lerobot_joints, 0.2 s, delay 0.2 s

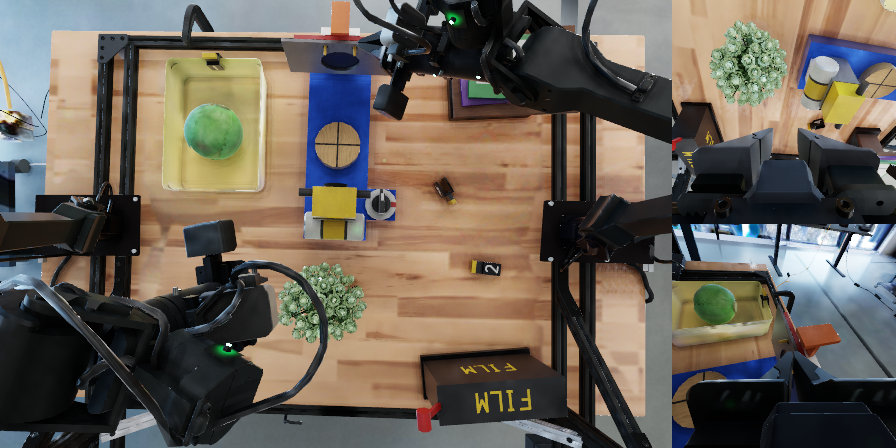R joints -34 96 72 -8 -8 -18, 263 -36 216, 36 77 -53, 93 -30 19, 0. L joints -19 100 116 -85 -13 -25, -85 95 288, 9 -39 -92, 99 16 3, 19. Camera -14 -5 737, 3 2 -100, 2 -100 -2
{"right_j1.pos": -34.3, "right_j2.pos": 96.0, "right_j3.pos": 72.2, "right_j4.pos": -8.4, "right_j5.pos": -7.9, "right_j6.pos": -18.4, "right_grip.pos": 0, "left_j1.pos": -19.2, "left_j2.pos": 100.1, "left_j3.pos": 116.2, "left_j4.pos": -84.9, "left_j5.pos": -13.0, "left_j6.pos": -25.4, "left_grip.pos": 24}

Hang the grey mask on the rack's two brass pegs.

{"right_j1.pos": -34.3, "right_j2.pos": 96.0, "right_j3.pos": 72.2, "right_j4.pos": -8.4, "right_j5.pos": -7.9, "right_j6.pos": -18.4, "right_grip.pos": 0, "left_j1.pos": -14.7, "left_j2.pos": 100.4, "left_j3.pos": 118.5, "left_j4.pos": -86.0, "left_j5.pos": -11.9, "left_j6.pos": -22.2, "left_grip.pos": 22}
